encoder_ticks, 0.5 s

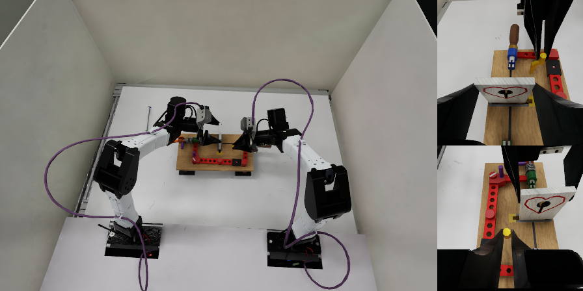R joints 15 99 67 -22 -67 -51, 330 -67 163, -1 95 -31, 100 1 0, 10. L joints -22 108 71 12 63 28, 388 0 168, 5 -98 -19, -100 -4 -6, 76. Camera -108 -23 984, 47 2 -88, 5 -100 0
2218,3175,2814,1797,1283,1465,10,1800,3279,2856,2183,2767,2364,76

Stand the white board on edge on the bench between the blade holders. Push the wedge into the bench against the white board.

2218,3175,2814,1797,1283,1465,0,1802,3279,2853,2175,2775,2360,58
